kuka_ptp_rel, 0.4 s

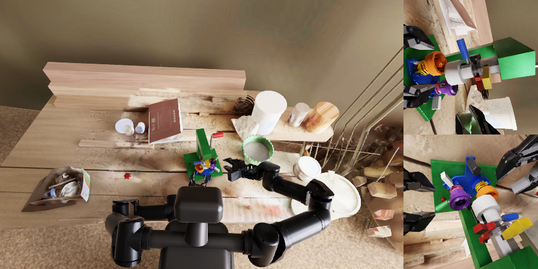R joints 113 -114 -79 -109 -4 1 7, 473 -154 110, 51 65 -56, 67 11 73, 36. L joints 155 146 97 -115 34 9 71, 391 3 101, 97 -14 -17, -18 -97 -19, 61. Camera -110 -7 1276, 56 0 -83, 4 -100 2

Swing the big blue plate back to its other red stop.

R: PTP_REL {A1 2.25, A2 2.63, A3 -0.60, A4 -3.06, A5 -6.14, A6 1.61, A7 -4.20}
R: GRIP(35.9)
L: PTP_REL {A1 0.00, A2 -9.76, A3 0.97, A4 -5.78, A5 4.07, A6 -1.89, A7 -4.34}
L: GRIP(61.8)
